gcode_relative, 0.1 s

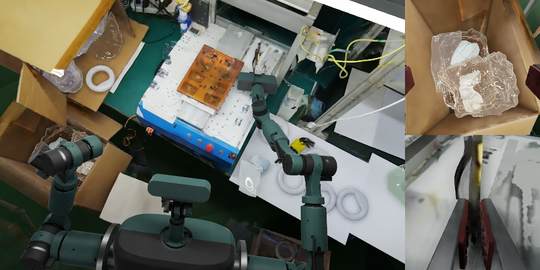R 764 -216 173, 82 0 -57, 0 -100 0, 7. L 314 584 106, 34 55 -76, 85 -53 1, 86. Camera 132 -67 1275, 28 4 -96, 13 -99 0

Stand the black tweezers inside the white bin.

T1 G91 G1 X0.1 Y-0.3 Z0.6 A0.0 B0.0 C0.0 S0.0
T2 G91 G1 X0.0 Y0.0 Z0.0 A0.0 B0.0 C0.0 S85.2
